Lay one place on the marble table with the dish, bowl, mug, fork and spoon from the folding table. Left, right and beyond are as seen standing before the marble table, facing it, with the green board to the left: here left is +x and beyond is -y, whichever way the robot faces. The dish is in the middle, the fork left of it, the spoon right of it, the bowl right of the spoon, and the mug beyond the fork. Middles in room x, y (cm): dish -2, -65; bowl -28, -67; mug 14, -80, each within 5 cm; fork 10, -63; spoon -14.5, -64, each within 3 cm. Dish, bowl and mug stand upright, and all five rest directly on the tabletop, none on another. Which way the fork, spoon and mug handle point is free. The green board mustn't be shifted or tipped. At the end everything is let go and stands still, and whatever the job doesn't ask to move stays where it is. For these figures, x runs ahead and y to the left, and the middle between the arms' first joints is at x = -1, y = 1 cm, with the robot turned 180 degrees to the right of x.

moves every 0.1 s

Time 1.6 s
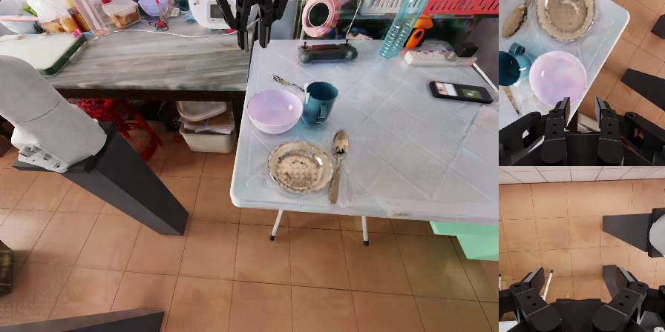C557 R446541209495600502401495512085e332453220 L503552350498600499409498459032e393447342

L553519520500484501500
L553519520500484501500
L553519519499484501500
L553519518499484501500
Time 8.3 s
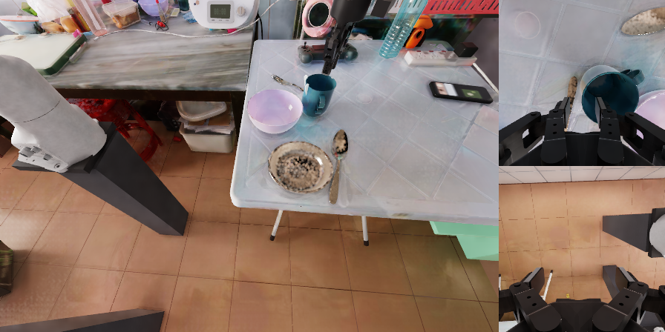C557 R446541209495600502401495512085e332453220 L553584378496600495442494418032e445483353

L499517499
L498512499
L498510499
L498510499
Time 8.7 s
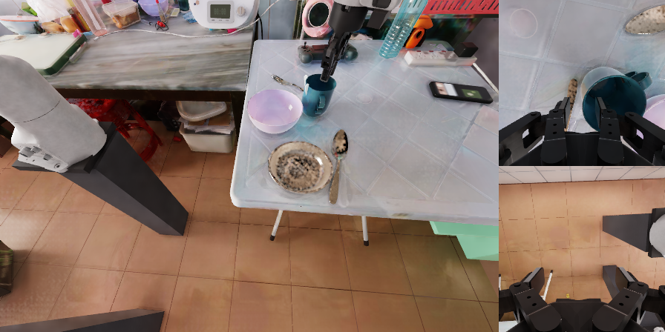C557 R446541209495600502401495512085e332453220 L553588378496600495442494418032e446485353

L497507499
L497508499
L497509499
L497507499
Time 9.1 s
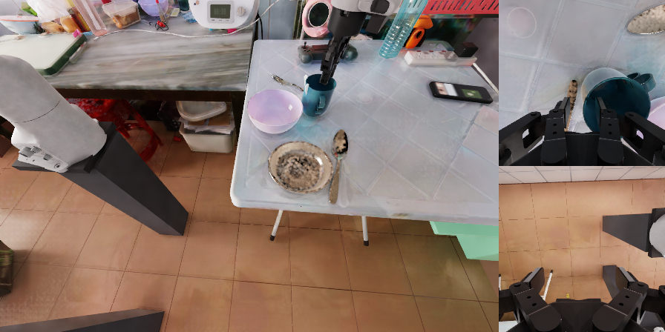C557 R446541209495600502401495512085e332453220 L553590378496600495442494418032e446486353

L497506499
L497504499500500499468
L497503499500500499468
L496502499500500499472
